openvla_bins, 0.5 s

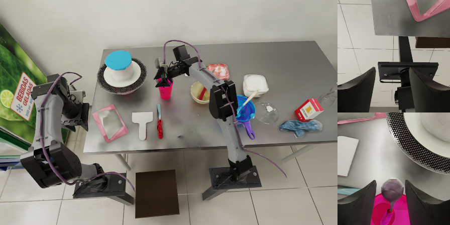R -66 -162 971, -92 30 25, -20 -92 34, 43. L -380 67 788, -1 40 92, 100 -6 4, 50. Camera 890, 0 -52 -86

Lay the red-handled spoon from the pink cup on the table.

127 128 127 129 129 129 124 128 128 128 128 128 128 146
